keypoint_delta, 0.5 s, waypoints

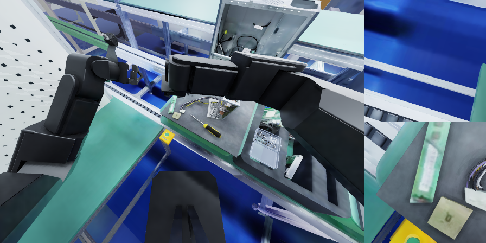R -38 336 335, -16 94 30, 99 15 6, 36. L -220 273 394, 20 64 74, 96 0 -26, 93. Base. Camera 485, 0 86 51, 100 0 0

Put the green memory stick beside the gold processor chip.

done
